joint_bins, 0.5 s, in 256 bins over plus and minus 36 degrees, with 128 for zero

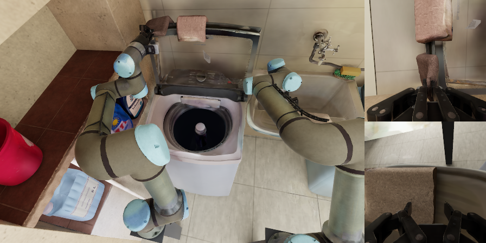R joints -72 -126 -75 -94 76 18, 634 -306 109, -30 -36 -88, -12 93 -34, 71. L joints -64 -100 -98 7 64 276, 743 391 524, 98 0 -18, -18 0 -98, 10. Camera -52 -3 1047, 51 22 -83, 21 -97 -13

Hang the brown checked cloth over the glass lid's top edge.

128 128 128 128 128 128 205 127 127 126 120 130 132 1
